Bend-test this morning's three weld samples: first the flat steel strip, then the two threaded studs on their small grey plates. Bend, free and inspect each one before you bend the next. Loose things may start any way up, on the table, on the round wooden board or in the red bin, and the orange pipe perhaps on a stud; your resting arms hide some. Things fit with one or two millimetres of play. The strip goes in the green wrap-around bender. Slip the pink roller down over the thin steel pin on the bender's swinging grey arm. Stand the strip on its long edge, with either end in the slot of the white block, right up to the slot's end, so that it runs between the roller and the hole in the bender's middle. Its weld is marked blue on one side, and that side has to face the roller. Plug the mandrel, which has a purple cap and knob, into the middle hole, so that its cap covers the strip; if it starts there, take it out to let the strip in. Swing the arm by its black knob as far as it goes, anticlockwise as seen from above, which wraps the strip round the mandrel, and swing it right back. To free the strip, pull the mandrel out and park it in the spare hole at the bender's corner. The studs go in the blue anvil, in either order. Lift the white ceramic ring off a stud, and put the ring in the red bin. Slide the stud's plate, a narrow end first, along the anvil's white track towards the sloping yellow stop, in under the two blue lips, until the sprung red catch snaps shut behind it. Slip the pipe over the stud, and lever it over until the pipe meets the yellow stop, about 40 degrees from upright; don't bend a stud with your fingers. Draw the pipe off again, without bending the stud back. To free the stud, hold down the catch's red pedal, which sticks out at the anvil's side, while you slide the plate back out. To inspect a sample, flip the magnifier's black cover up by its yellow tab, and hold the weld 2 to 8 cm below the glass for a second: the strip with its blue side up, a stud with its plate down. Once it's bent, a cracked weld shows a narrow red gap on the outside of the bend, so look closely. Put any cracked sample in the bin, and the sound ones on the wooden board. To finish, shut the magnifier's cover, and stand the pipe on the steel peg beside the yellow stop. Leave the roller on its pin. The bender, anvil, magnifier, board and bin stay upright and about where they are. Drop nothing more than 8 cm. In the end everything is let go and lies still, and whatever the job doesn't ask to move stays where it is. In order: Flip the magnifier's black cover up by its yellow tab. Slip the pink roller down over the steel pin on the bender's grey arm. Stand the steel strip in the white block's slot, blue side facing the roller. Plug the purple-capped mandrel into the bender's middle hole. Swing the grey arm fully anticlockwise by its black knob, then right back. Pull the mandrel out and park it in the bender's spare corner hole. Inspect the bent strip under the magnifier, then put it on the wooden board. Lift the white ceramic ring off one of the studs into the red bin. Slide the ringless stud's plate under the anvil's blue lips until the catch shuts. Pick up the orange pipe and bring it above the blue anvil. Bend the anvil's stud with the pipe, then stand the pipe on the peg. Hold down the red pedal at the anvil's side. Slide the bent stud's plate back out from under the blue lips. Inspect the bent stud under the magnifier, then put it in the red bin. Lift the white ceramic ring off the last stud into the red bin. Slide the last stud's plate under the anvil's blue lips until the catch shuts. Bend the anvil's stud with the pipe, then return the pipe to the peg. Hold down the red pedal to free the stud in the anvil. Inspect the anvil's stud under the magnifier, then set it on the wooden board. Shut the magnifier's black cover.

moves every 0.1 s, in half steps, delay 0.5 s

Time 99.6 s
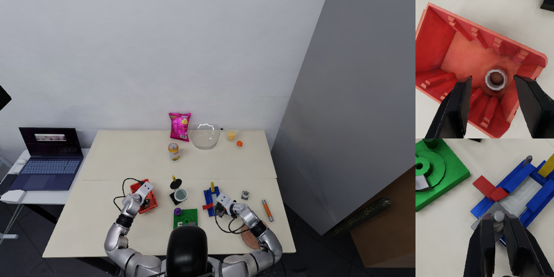C549 R518753360441571538554501584011e568719304 L426755373512587548580520443043e418715308

R504514499
R506516501
R504518502
R503520500
R503520500
R504518499
R500500500500500500490
